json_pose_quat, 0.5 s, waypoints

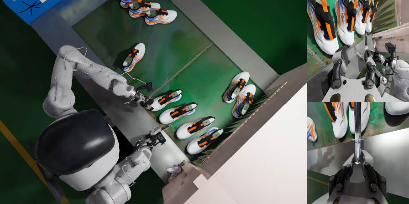R 290 -115 85, 59 36 -72, 5 -91 -41, 14. L 377 46 175, 42 -74 -52, -30 -66 69, 46. Camera 285 -123 1382, 10 15 -98, 84 -54 0
{"right": {"position": [0.290, -0.115, 0.085], "rotation": [0.209, -0.927, 0.042, -0.309], "gripper": 0.014}, "left": {"position": [0.377, 0.046, 0.175], "rotation": [0.412, 0.871, -0.047, 0.262], "gripper": 0.046}}

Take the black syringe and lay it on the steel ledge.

{"right": {"position": [0.309, -0.063, 0.099], "rotation": [0.271, -0.903, 0.073, -0.325], "gripper": 0.000}, "left": {"position": [0.379, 0.020, 0.166], "rotation": [0.412, 0.872, -0.047, 0.262]}}
